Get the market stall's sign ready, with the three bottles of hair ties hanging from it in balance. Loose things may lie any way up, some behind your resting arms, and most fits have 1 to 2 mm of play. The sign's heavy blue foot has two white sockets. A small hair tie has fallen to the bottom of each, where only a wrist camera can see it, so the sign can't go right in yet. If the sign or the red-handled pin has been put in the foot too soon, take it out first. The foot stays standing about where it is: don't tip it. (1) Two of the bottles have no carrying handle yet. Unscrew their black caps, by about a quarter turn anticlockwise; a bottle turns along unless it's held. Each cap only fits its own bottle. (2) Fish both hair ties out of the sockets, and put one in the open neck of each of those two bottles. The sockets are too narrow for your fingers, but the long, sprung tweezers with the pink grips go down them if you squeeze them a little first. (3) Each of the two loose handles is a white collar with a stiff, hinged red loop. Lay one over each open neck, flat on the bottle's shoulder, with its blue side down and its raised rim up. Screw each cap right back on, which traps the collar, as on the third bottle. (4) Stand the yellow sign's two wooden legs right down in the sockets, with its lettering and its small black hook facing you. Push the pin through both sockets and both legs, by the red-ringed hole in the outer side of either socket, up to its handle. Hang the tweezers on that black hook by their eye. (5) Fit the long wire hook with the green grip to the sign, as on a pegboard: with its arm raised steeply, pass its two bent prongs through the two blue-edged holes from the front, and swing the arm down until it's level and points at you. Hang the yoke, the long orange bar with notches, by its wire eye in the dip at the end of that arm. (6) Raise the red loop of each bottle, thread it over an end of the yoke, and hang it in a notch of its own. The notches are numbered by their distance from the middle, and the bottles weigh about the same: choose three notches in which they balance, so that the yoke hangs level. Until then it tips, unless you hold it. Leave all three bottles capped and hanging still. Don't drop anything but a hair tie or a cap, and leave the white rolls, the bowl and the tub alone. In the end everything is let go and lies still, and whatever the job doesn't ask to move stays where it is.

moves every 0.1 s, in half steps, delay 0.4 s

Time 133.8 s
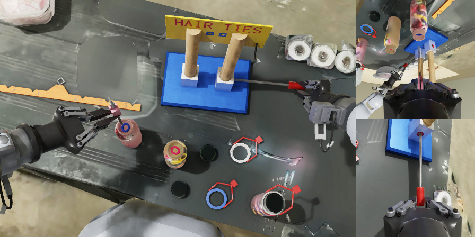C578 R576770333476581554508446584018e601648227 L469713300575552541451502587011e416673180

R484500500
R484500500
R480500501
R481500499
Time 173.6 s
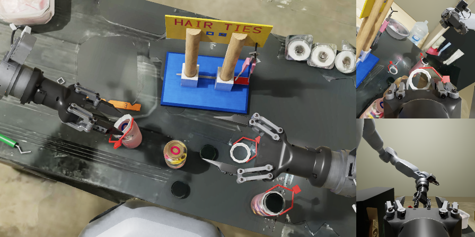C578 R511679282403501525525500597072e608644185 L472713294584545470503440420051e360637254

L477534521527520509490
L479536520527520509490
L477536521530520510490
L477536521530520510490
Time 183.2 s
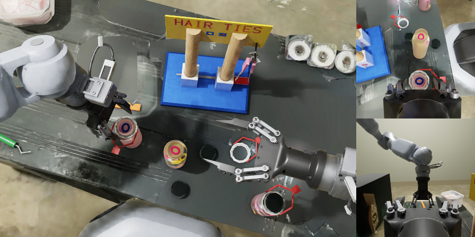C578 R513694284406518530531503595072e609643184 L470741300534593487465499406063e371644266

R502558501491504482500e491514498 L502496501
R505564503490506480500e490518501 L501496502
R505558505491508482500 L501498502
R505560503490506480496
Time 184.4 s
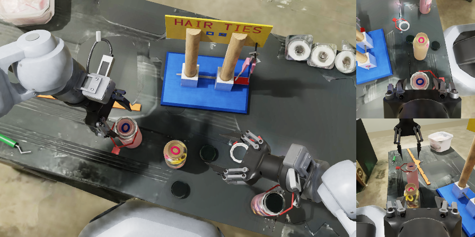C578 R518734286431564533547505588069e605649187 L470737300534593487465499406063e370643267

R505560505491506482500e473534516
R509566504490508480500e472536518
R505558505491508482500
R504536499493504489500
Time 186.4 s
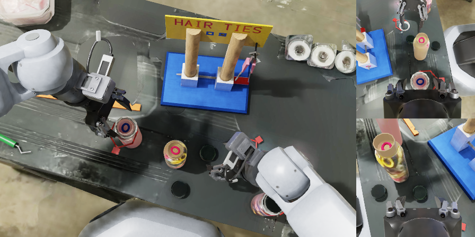C578 R522770288467591525560500580069e593665200 L470737300534593487465499406063e370643267

R486534508498500501491
R494528508
R496522507
R495518505
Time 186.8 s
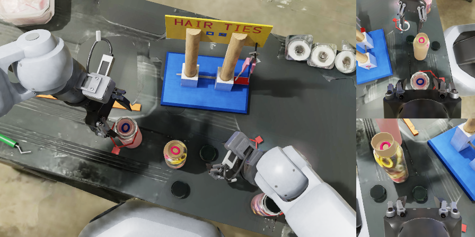C578 R521772289467591525560500580063e592666201 L470737300534593487465499406063e370643267

R495516504
R495514505
R497514505e500498516
R497514505e500498516
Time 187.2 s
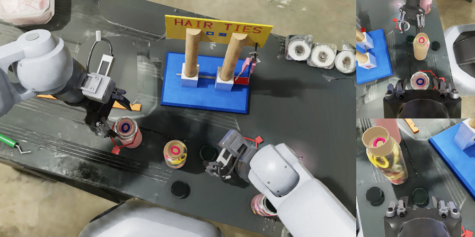C578 R519777290467591525560501580057e588669203 L470737300534593487465499406063e370643267

R501510502
R500506500500500500460
R499500502502500499460
R501500502502500499460
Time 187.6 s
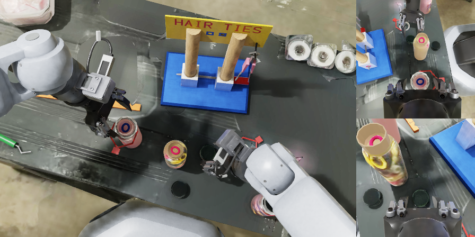C578 R518780291467591525560501580057e587670205 L470737300534593487465499406063e370643267

R498500499500498500461
R498500499500498500461
R498500501500500500461
hold
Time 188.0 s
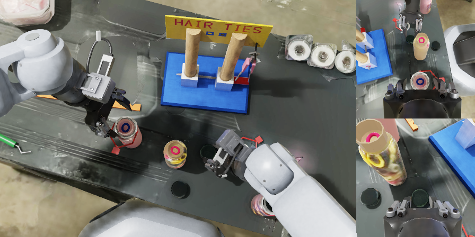C578 R519781291467591525560500580041e587670206 L470737300534593487465499406063e370643267

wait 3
R501480502 L489500528499498498510
R501462502 L478502556501496496510
R497450505 L467506576501494496507
R497464505 L473506551
R491464519501492504490 L470512550502490491508
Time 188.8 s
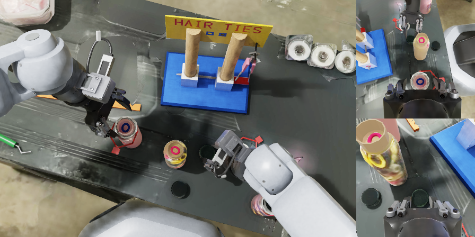C578 R518780291467591525560500580041e587669206 L470737300534593487465499406064e370643267

R488456530501488504490 L469516552502484483508
R493460535502490501490 L456522545499484490505
R484464533503484503490e513478546 L465526524500480484500
R476462540504478505490e510476559 L475528513499476475500
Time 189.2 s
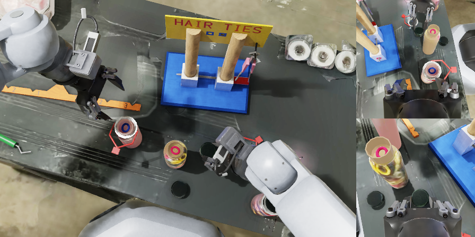C578 R518773291466591524559501580041e590667206 L466738312539591488468501405074e369642267

R473456545504478505490 L462542498497472476500
R468458536502478508490 L470538496499472473500
R463458525502476508490 L470538488499474473500
R467458522504476505490 L468538488499474473500
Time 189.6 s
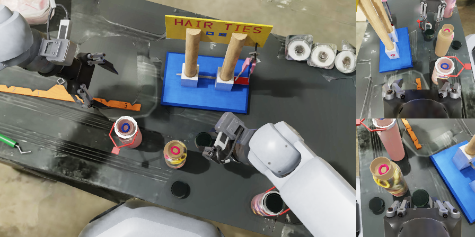C578 R514765298461589521551502586041e592664213 L462740320553585494480506402080e366641263

R463458514504476507490 L470538488497472474500
R462458513504478507490 L472540487497472474500
R460458507504478505490 L478540479499474473500
R455456502504476507490 L476540473499474473500
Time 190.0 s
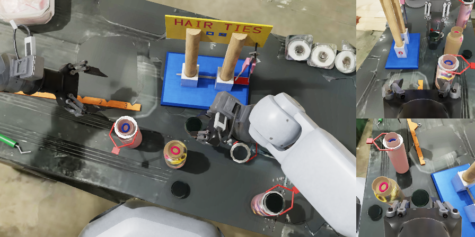C578 R508757304454587517538502593041e592661223 L458746320568573504498508400080e363642255

R455458494502478508490 L486536450498476478500e507534444
R459464488502480506490 L496534435497480482500e506528438
R468472488503484503490 L506524438496486487500
R474480488503488503490 L506514453498492492500
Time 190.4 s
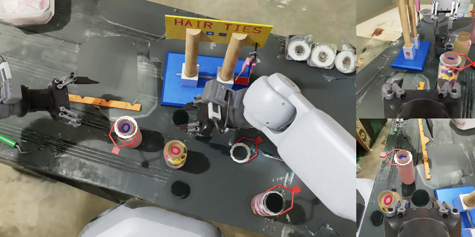C578 R499747306446584510520502598041e591658230 L454752318581555520521506402080e362647246

R479484485501490504490 L508504461
R482486486501492502490 L512504461499498498500
R485488490501494502490 L511502466
R487490491 L509502471e501506475
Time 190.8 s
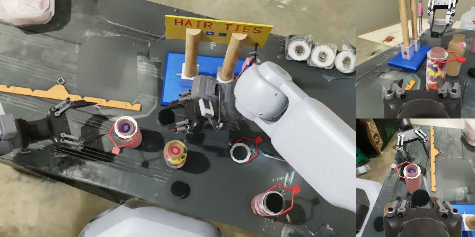C578 R491741304442582504508501600041e590656235 L454757307584545530533501406080e364652237

R492492492500496500490 L508502475499500498500e503508474
R492492492 L507502479
R490494494501496502490 L505502482
R492494494 L505500482
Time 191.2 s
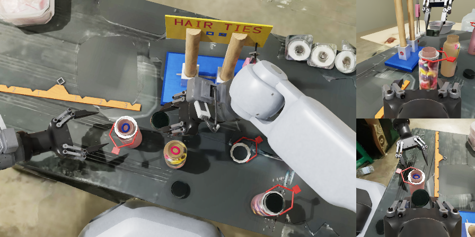C578 R488739302441581502503500600041e590656235 L455757301584544532535501406080e363652234

R492496494500496500490 L505500482499498498500
R495496495 L504502484
R497496497 L502502491
L501500496e503504489
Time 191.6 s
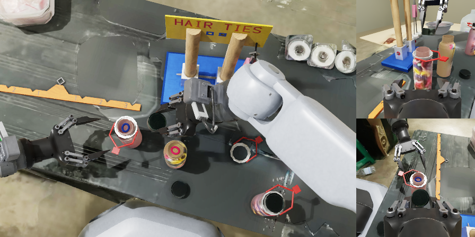C578 R487737301440580501502500600041e590656236 L457758298585543532535501406080e363652230

L501500496e501504489
L501500496
L501500496
L501502496
